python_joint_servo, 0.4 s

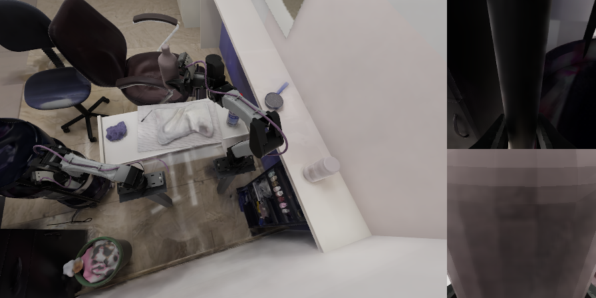R joints 17 70 49 13 -49 -5, 309 -1 347, 40 91 -8, 92 -40 -1, 65. L joints 64 172 79 77 -37 -9, 142 748 -118, -21 95 -22, 98 21 -2, 19. Camera -249 3 899, 35 -21 -91, -26 -96 12
right.servo_j([0.302, 1.223, 0.864, 0.231, -0.851, -0.091])
right.gripper.move(0.065)
left.servo_j([1.116, 3.001, 1.378, 1.340, -0.652, -0.151])
left.gripper.move(0.019)

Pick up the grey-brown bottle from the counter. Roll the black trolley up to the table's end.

right.gripper.move(0.056)
left.servo_j([1.326, 2.975, 1.235, 1.492, -0.141, -0.025])
left.gripper.move(0.000)
